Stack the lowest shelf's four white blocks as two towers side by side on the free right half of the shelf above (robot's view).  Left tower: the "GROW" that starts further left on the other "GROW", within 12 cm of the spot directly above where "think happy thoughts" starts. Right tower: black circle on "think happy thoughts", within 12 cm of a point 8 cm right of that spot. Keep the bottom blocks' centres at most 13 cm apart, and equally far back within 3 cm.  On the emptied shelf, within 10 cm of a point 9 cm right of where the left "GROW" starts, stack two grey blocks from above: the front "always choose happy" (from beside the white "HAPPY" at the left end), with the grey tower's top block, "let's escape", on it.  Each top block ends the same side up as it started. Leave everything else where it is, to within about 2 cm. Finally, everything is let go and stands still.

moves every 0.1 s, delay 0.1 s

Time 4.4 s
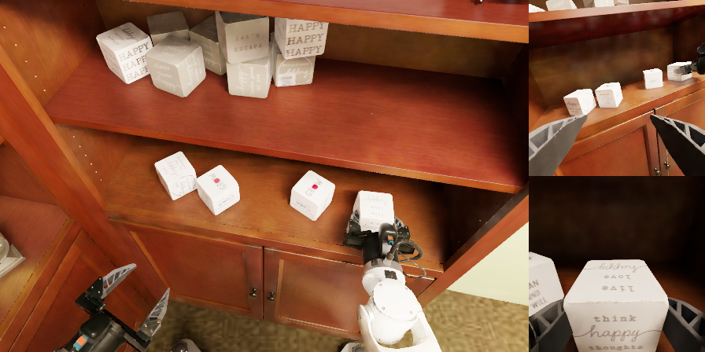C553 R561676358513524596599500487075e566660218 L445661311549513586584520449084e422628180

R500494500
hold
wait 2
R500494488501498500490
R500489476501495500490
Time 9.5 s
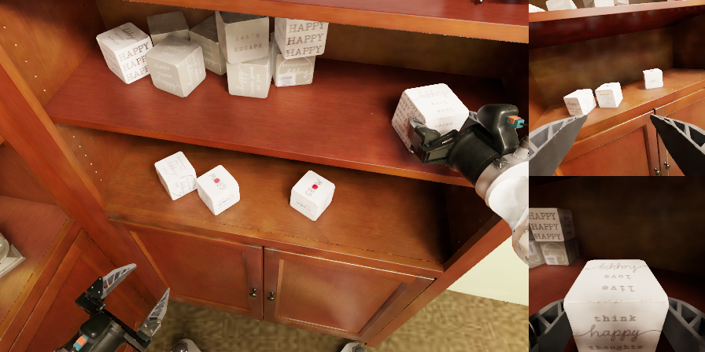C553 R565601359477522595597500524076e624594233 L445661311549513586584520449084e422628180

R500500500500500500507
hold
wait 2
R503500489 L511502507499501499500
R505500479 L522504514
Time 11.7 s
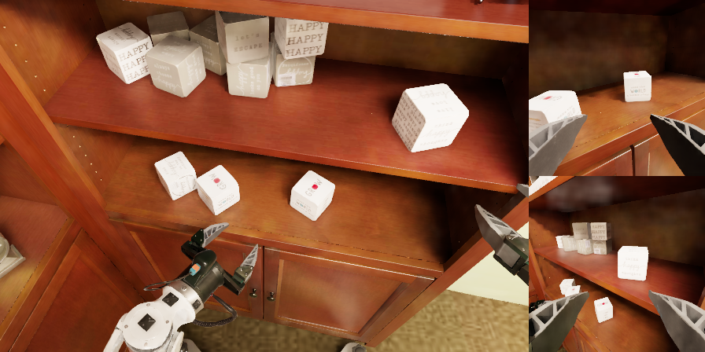C553 R574598315455517587589500546082e599628193 L487670338557519580580508441084e430654210

L532504521498501498500
L519504513
L519503512499501499500
L525506517498501499500
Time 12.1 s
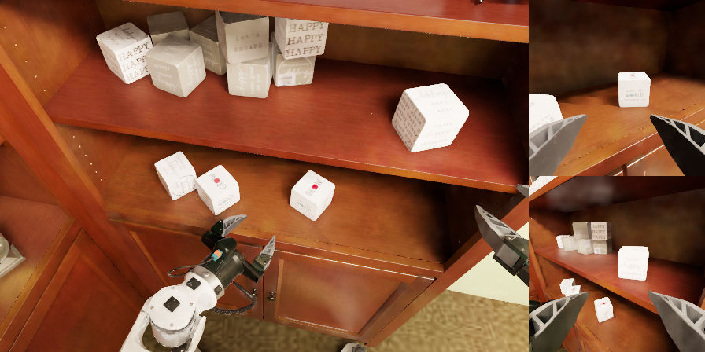C553 R574598314455518587589500546082e599628193 L496672345558520579580505440084e435658218

L529505518498502499500
L519503513
L515504510499501500500
L515504510498501499500
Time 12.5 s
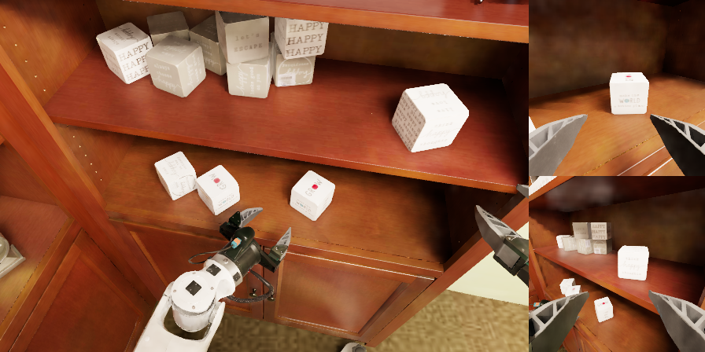C553 R574598314455518587589500546082e599628193 L506674351560521577579503438084e440660226

L515503509
L511502508
L509502506
Re499504503 L507502505
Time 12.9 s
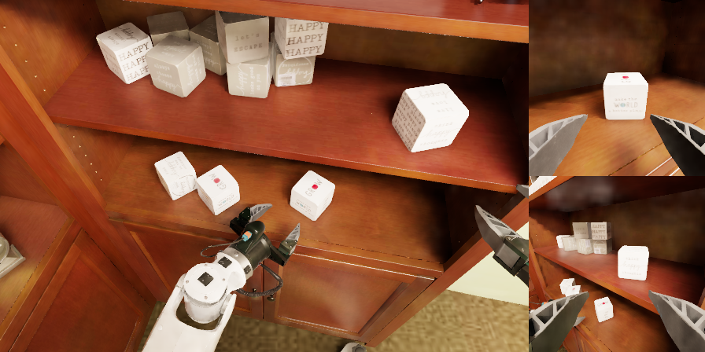C553 R574598314455518587589500546082e599629193 L510675354561522577578501438084e443661230

Re499504503 L506501504
L505501504499500500500
L505501503
L505501503
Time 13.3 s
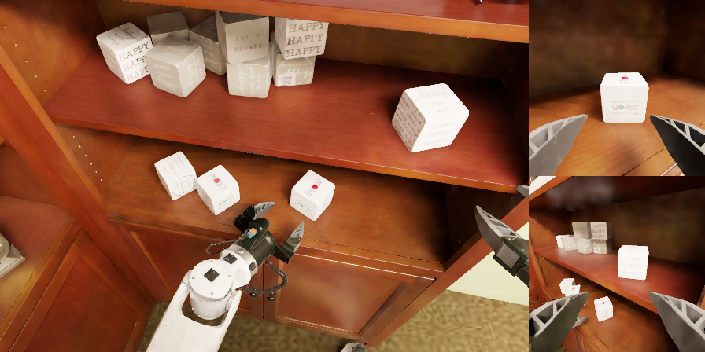C553 R574598314455518587589500546082e599629193 L512675355561522576578501438084e444661232

L505501503
L504500503
L502500502
hold
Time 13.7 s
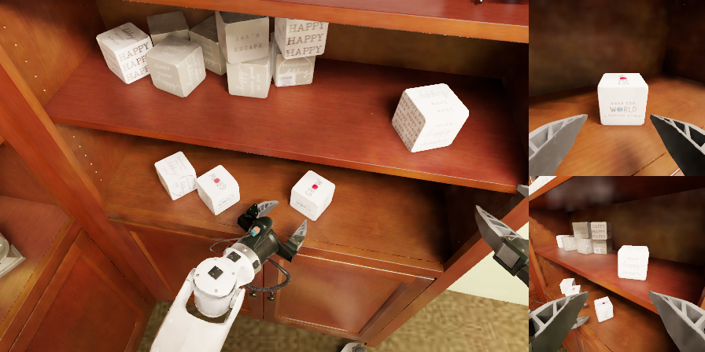C553 R574598314455518587589500546082e599629193 L514675356561523576578501438084e446662233

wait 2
L511501510
L521503520
L524503524
L519504522
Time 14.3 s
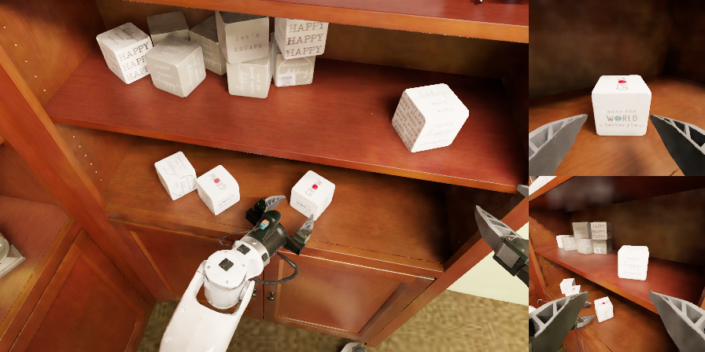C553 R574598314455518587589500546082e599629193 L520676362561522576578501438084e450661239

L511503515
L509502512
L509502512
L509501511
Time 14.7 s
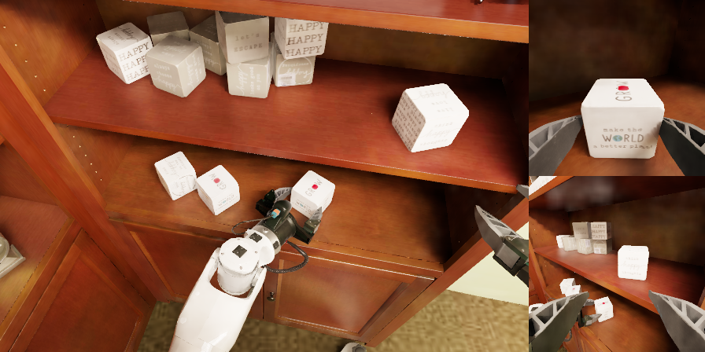C553 R574598314455518587589500546082e599629193 L524677368560523576578501438084e454661245

L507502509
L506502507
L504501504
L501500502500500499476
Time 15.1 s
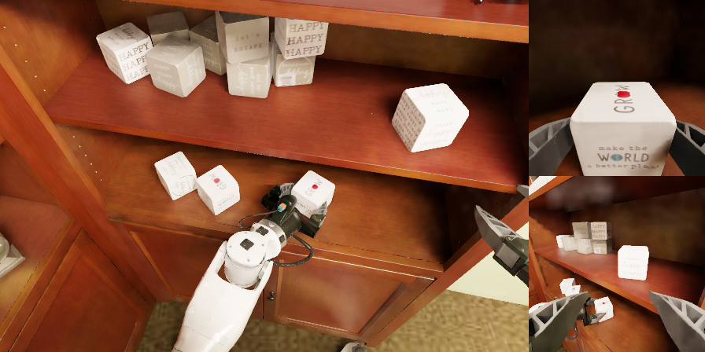C553 R574598314455518587589500546082e599629193 L527678371561523576578501438084e456660249

L500500501500500499476
L500500500499500500485
L500500500499500500485
L500500500500500500485
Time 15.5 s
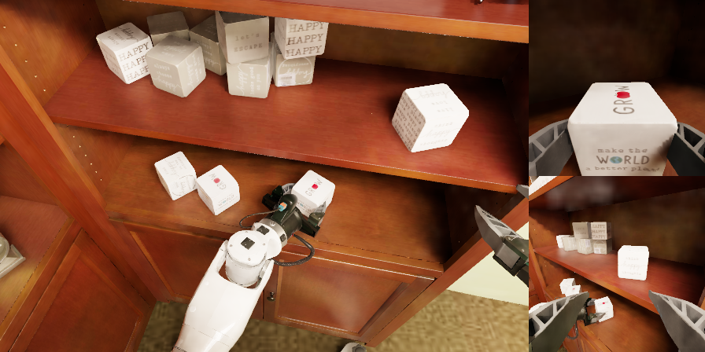C553 R574598314455518587589500546082e599629193 L527678371561523576578500438076e456660249

L499494499
L498488498
L499489499
L499495500
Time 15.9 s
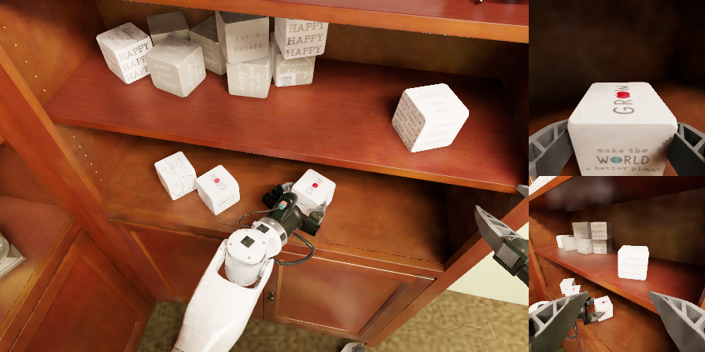C553 R574598314455518587589500546082e599629193 L527675371560523576578500438076e456660249

hold
hold
L494493489500502500490
L488487478500504500490
L486477470501506499490
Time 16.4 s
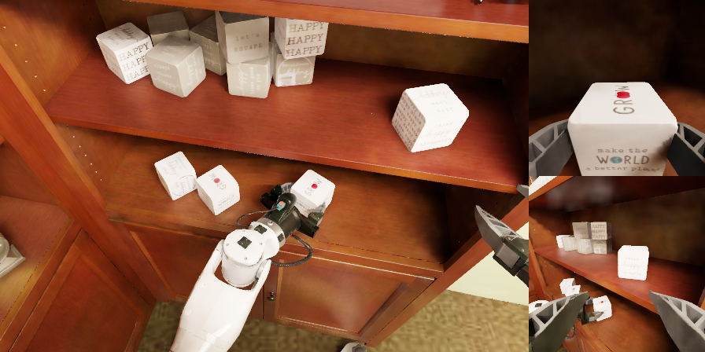C553 R574598314455518587589500546082e599629193 L526674368562524575577500436076e454660247

L488470467501508499490
L488463463501510499490
L488458461501511499490
L488455461502512499490
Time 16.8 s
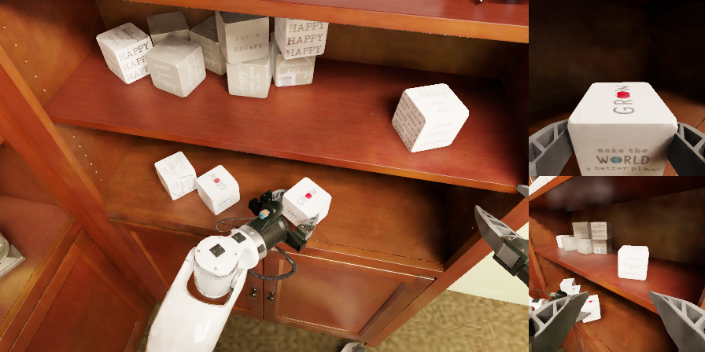C553 R574598314455518587589500546082e599629193 L520662354571523566568499427076e444661239

L488454462502512499490
L488453464502512499490
L489452466502512499490
L489450469502512500490
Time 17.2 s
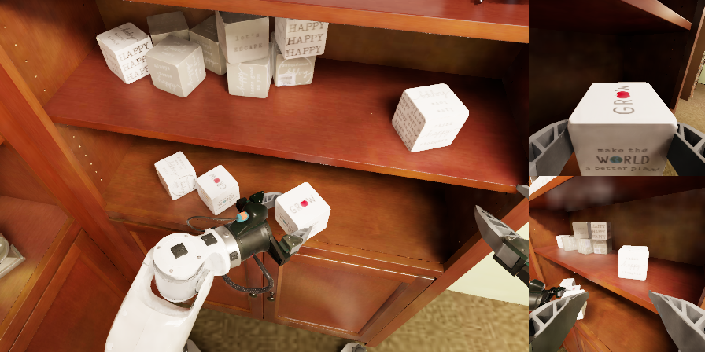C553 R574598314455518587589500546082e599629193 L516645338582522552554499416076e433659237

L490447473502513500490
L491443479502513499490
L491442484502513499490
L494440492502513499490
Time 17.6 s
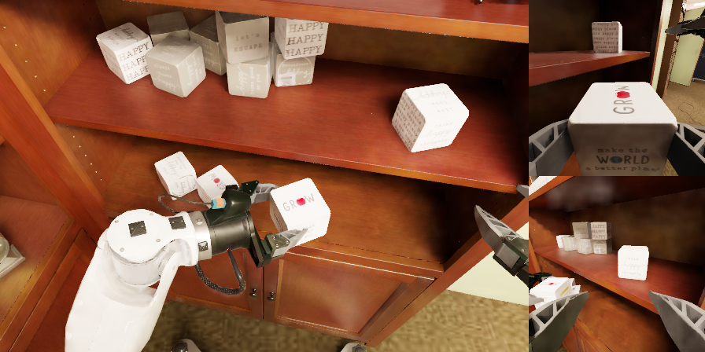C553 R574598314455518587589500546082e599629193 L513624327591521535536499407076e426655246

L496440500502512500490
L501446516502511500490e489465562
L505450528501511500490e491457562
L509472536500506501490
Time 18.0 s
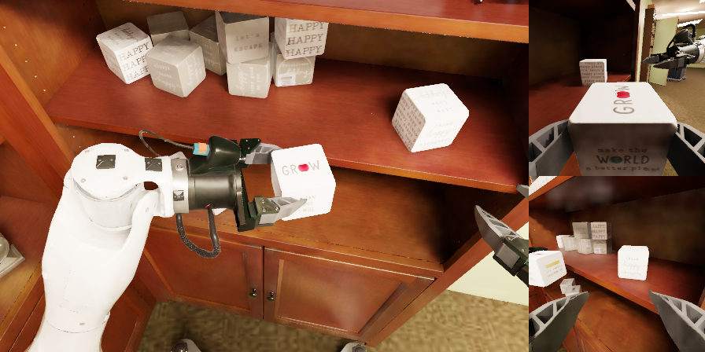C553 R574598314455518587589500546083e599629193 L513599330597519516517500401076e423644269

L511487536
L513496534
L509496522e500483516
L512499521500498500490e501487512
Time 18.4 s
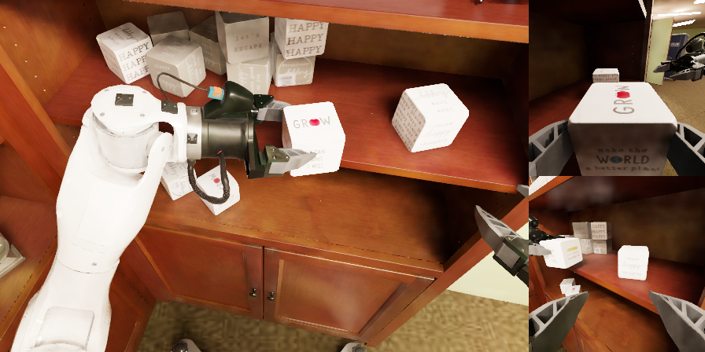C553 R574598314455518587589500546083e599629193 L517595342597519515515500401076e425635281

L516503527500495501490
L521504530499494501490
L513502518500496501490
L517501516500494501490
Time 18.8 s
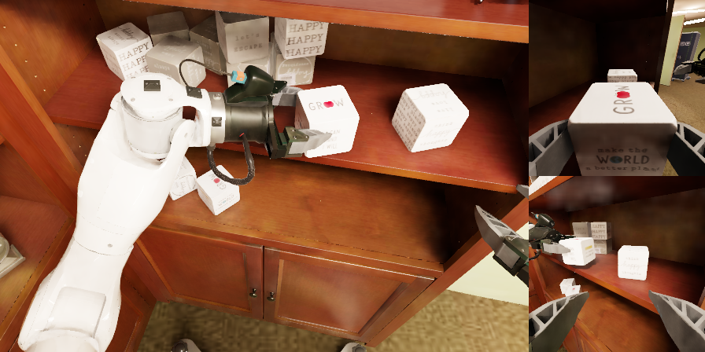C553 R574598314455518587589500546083e599629193 L523596351596521521521500402076e429632285

L522501519500491501490
L524502515499493501490e515497508
L520501511500496501490e508494507
L517502509500498501490
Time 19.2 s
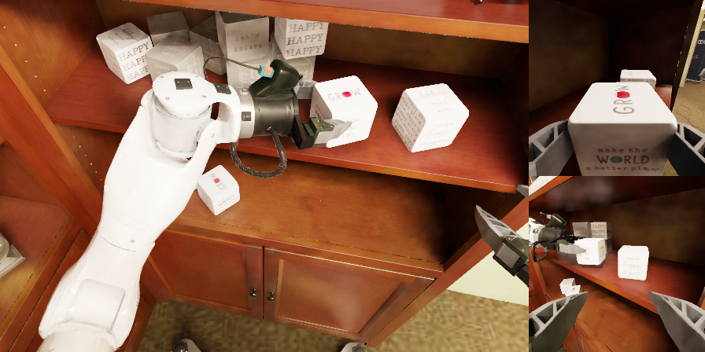C553 R574598314455518587589500546083e599629193 L531597359592523531532500405076e435631288

L516501506
L512501506500499500490
L507500503
L503503501e494496501
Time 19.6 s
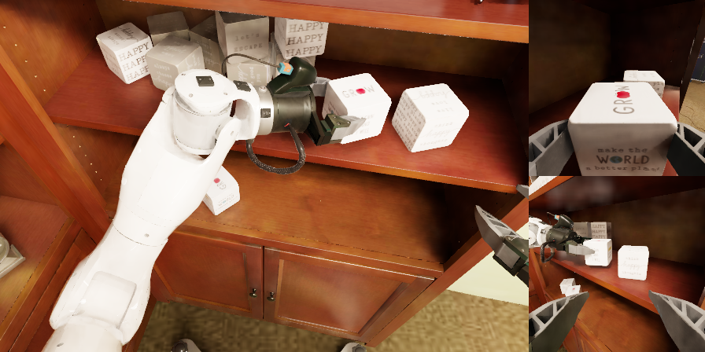C553 R574598314455518587589500546083e599629193 L536598361592523532533500406076e437630290

L502505501e490497500
L501508501
L501507500
L500507501
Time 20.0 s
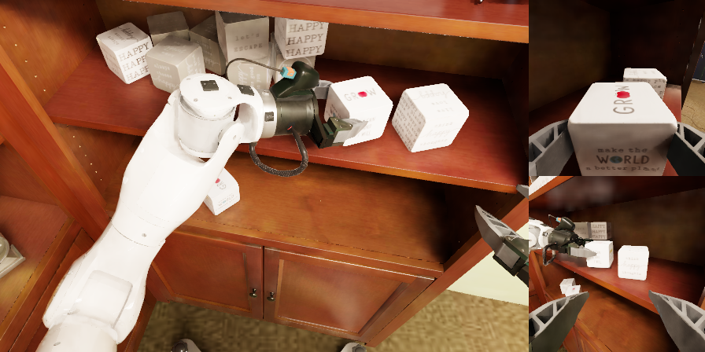C553 R574598314455518587589500546083e599629193 L537600361592523532533500406076e436630290

L500506501
L500504500
Le494497500
Le494497500
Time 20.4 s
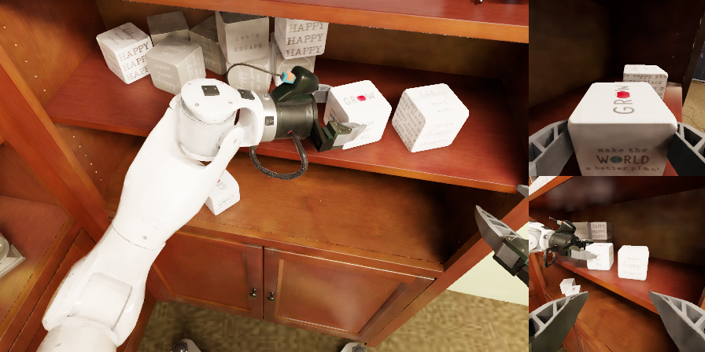C553 R574598314455518587589500546083e599629193 L537602361592522532533500406076e436630289

hold
hold
hold
L500500500500499500514
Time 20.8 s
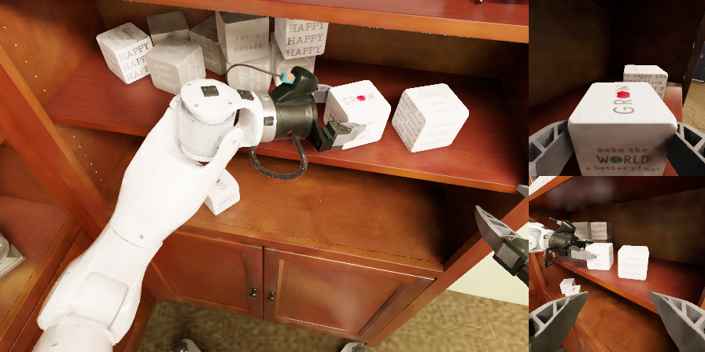C553 R574598314455518587589500546083e599629193 L537602361592522532533500406076e434630289

L500500500500499500509
L500500500500500500507
hold
hold
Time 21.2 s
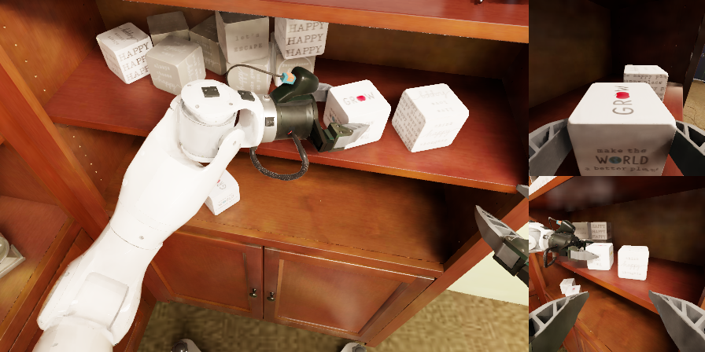C553 R574598314455518587589500546083e599629193 L537602361592523533534500406083e434630289

hold
R492510505501497500500 L490500497
R484520510501494500500 L480499493
R479528511499493501500 L472498491
R478528511499493501500 L471498489
R482523509499494501500 L475499491
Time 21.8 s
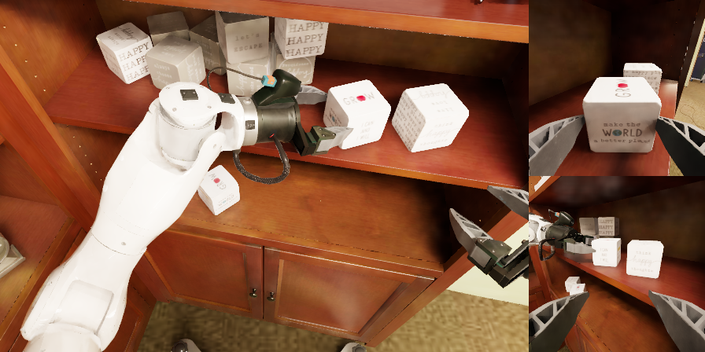C553 R567605318448516584585499553083e600628194 L528601358592523533534500406083e428630286

R481523509499496500500 L474499492500497500500e475498487
R477524510500496500500 L470498492500495500500e471498483
R472526510500495501500 L466499492501495500500
R483517506 L480499494
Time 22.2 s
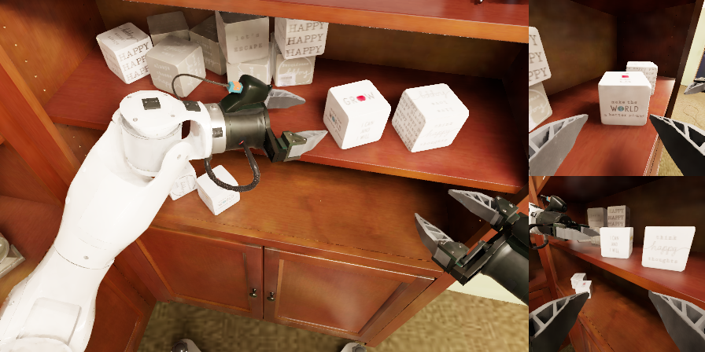C553 R559614322443516581582499558083e603627196 L517601355590523537538500407083e418630281

R483516506 L478500496500496499500
R478518509500499500500 L470499494500494499500e476498480
R471522508 L462499495500492500500e471495475
R481515505e503504510 L477499496500495500500
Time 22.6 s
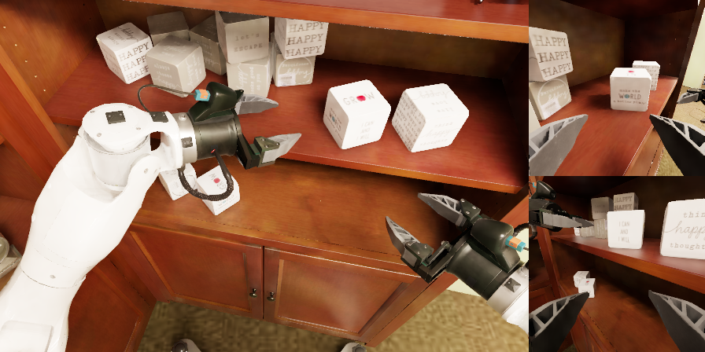C553 R550623326441515579580500559083e605627200 L503600353587522544545500411083e409630272

R481515506500498501500 L477500496500495500500
R477517510 L469500495500493500500e478494476
R472522511 L462499495500492500500e473491470
R481514506 L477500496500495500500
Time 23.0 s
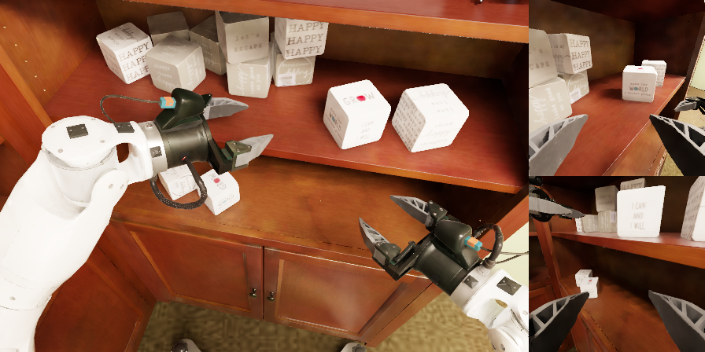C553 R541630330440515579580500560083e608628206 L492600352583521552553500415083e402629264

R481514507500498500500 L477500496501494500500
R477518511 L470500495501493499500
R472522512 L463499495500492499500e478486467
R482514507 L476500497500494500500e482485477
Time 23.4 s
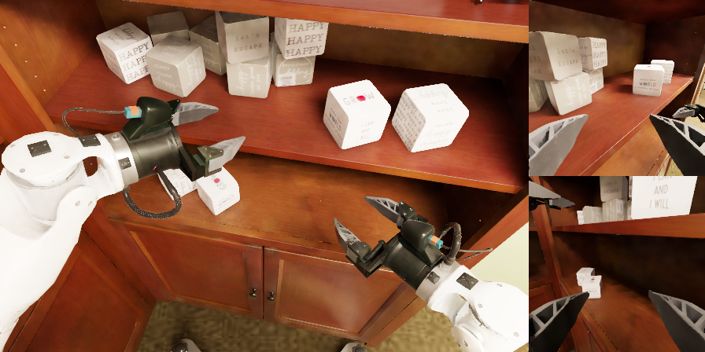C553 R533635333439515578579500561083e609630213 L482599350579520558559500419083e396627256

R482513508 L476500497500494501500
R478517512501500500500 L470500494500493500500
R472521512 L462499495501491500500
R482513508 L476500496500494500500
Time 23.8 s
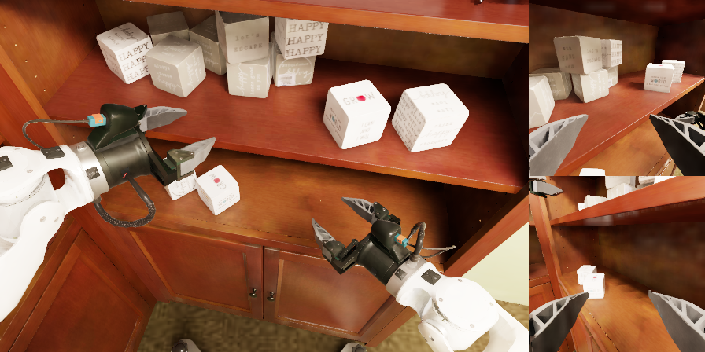C553 R525642337439514578579499562083e607635221 L470599349573520566567500426083e391623245

R482513508 L476500497500495500500
R478517512501500501500 L469500495500493500500e498500476
R473522513 L462499495500491499500e500503473
R483514509 L476499496501494500500
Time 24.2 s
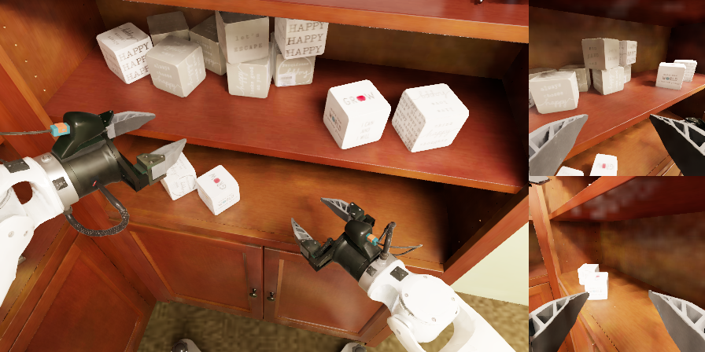C553 R515650342438513578578500562083e600643227 L457599347565520573575500433083e390624236

R482513509 L476500497501494500500
R478517512 L470500495500493499500
R473521513 L463499495500492499500
R483513509 L476499496500494500500e500499485
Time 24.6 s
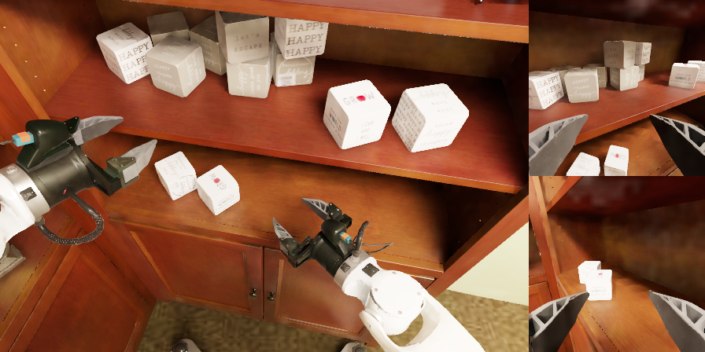C553 R507655345438513578578500562083e594649231 L447599346559519578580500439083e391627230

R483514509 L475499497500494500500e500497484
R478517512501500501500 L469500495500493500500
R473522513 L462499495501491500500
R483515509 L475500497501494500500
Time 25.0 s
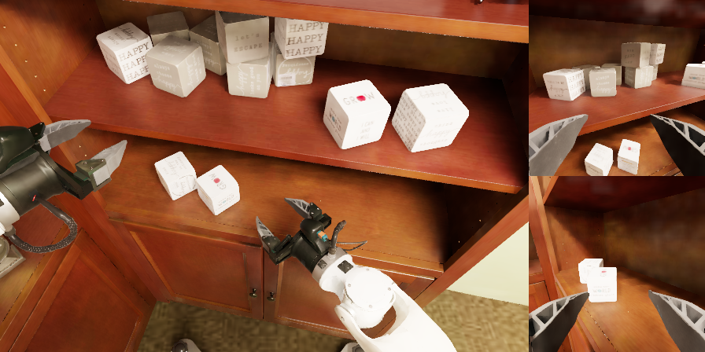C553 R499662349438512578578500562083e586654236 L435598344552518584585500447083e392627224

R483514509 L475500497500494499500e501497487
R478517512 L469500496500493499500e501496485
R474520512 L465500496500492500500
R483514509 L476500497500494500500
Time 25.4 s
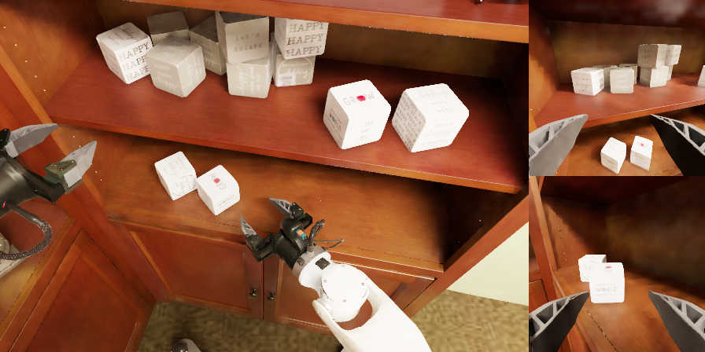C553 R490668354438512577578500563083e579657241 L424598343544517588589500455083e394628219

R487511508501500500500 L489500498
R488511508 L497501499
R488511506 Le497492494
R491508505 Le496491494
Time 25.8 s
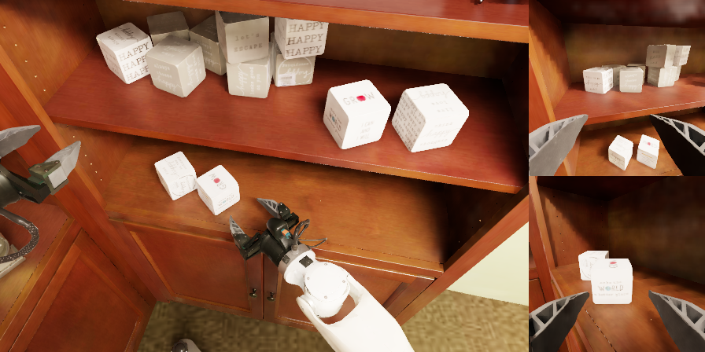C553 R484673357438511577578500563083e573658244 L420598342541517590591500459083e394628217

R493507505
R494506504
R495505503
R496503503
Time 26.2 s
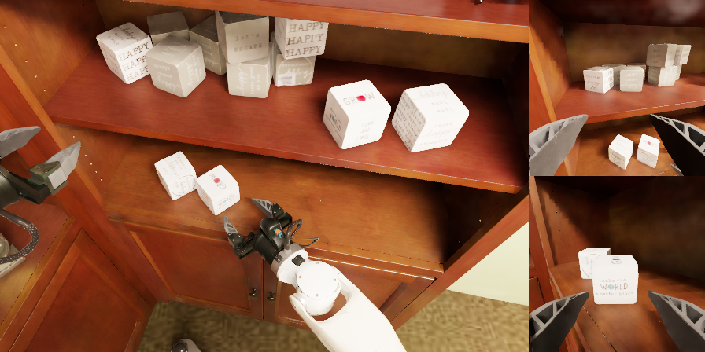C553 R481675358438511577578500563083e570659246 L420598342540517590591500459083e393626216

R497503503
R497503502 Le497493496
R497503502 Le497492496
R497503502
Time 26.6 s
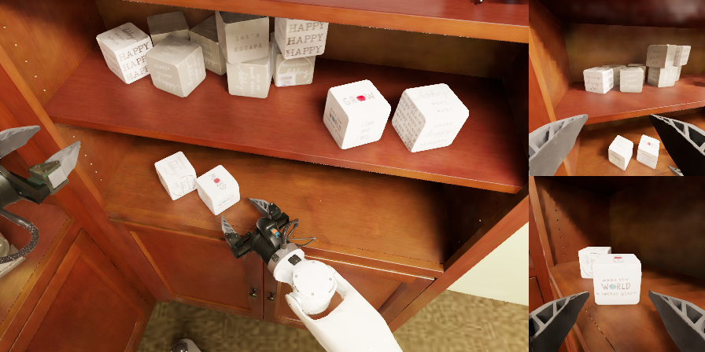C553 R480676359438511577578500563083e568659247 L420598342540517590591500459083e393625215

R499501502
hold
hold
hold
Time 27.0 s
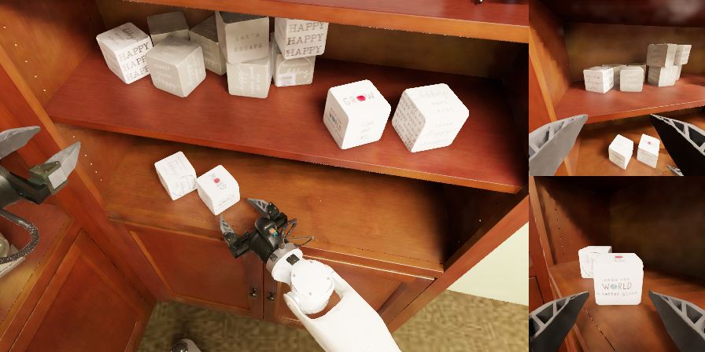C553 R479677359438511577578500563083e566659249 L420598342540517590591500459083e393624215

R493501512
R486502523500501501500
R481501526
R482503523
R488502515
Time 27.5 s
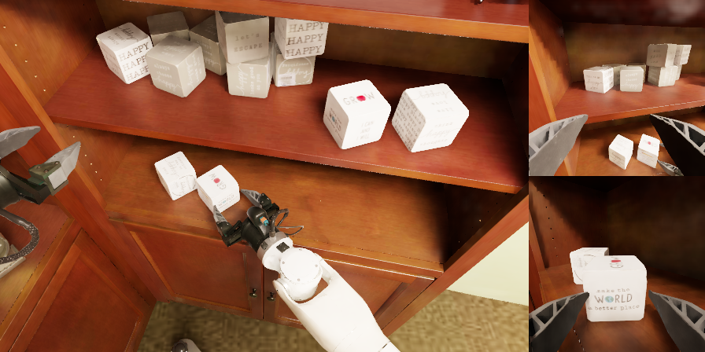C553 R474678368438510578578500562083e561658254 L420598342540517590591500459083e393624215

R490501512
R490502511
R490500510
R493501508
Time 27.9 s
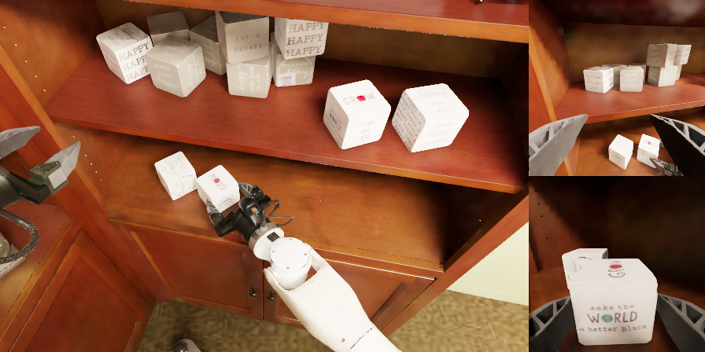C553 R469678374438510578578500562083e555657260 L420598342540517590591500459083e393624215

R494501507
R496501504
R498501501500500500477
R499501500500500500477
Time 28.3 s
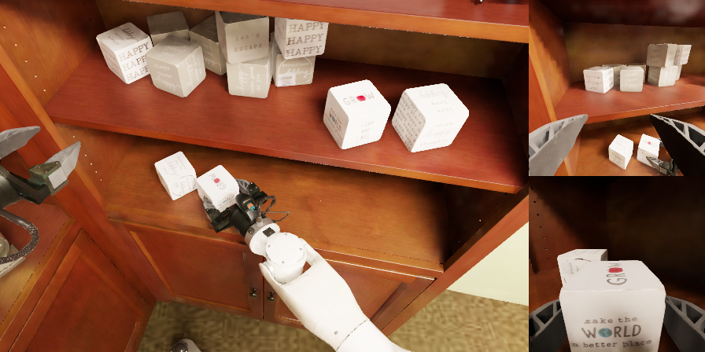C553 R468678375438510578579500562079e553656262 L420598342540517590591500459083e393624215

R500500500500500500484
R500500500500500500484
R500500499500500500484
R501494499
R501488498
R501490499
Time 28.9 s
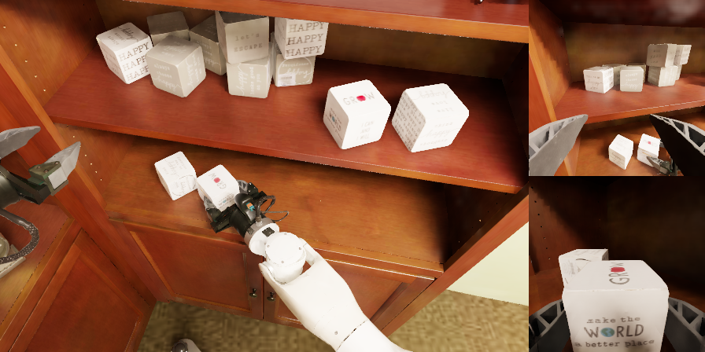C553 R467677375438511578578500562077e553656262 L420598342540517590591500459083e393624215

R501496500
hold
hold
R507494490500499500490
R512487479
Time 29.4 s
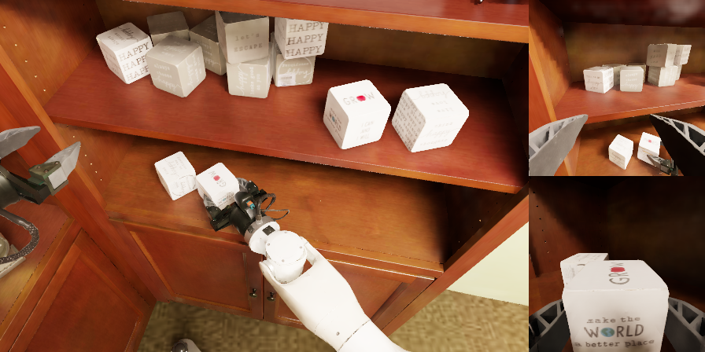C553 R468675374438511578578500562077e556656260 L420598342540517590591500459083e393624215

R513477471501497500490
R512470468501496501490
R513463465501496501490
R512460462501495501490
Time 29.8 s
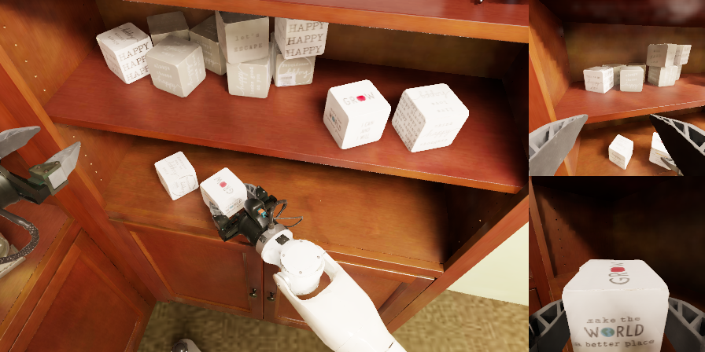C553 R474665361435511575575500566077e566658251 L420598342540517590591500459083e393624215

R512456461501494501490
R514456462501495501490
R515453464502495501490
R515454466501495501490
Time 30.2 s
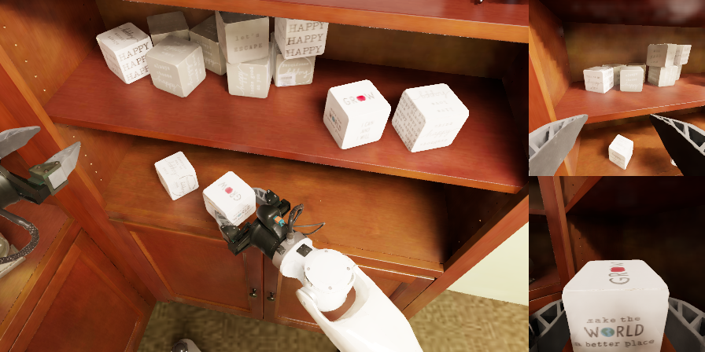C553 R479650348430510571571500570077e575657244 L420598342540517590591500459083e393624215

R517452470501495501490
R518451472501495501490
R521449477502495501490
R522447481502496501490
